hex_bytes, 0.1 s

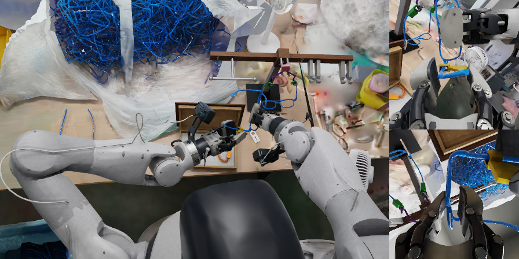R 187 885 373, -36 67 65, -90 -43 -5, 17. L 134 886 313, 88 12 46, 43 -61 -66, 42. Camera 1144, 0 94 34, 100 0 0

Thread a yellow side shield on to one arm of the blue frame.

800800800800800800FFF7E97FE8217E77EF7E9FFF
